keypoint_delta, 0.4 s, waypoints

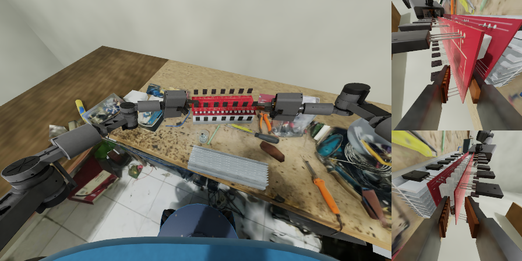R 283 452 439, -90 27 33, -29 -96 0, 18. L -8 454 466, 90 28 34, -29 96 0, 20. Base. Head 0 56. Camera 554, -1 83 56, 100 1 0

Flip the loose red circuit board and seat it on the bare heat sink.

R497500501499496501502505501 L500499501506481499494519499 B500500500 E500500
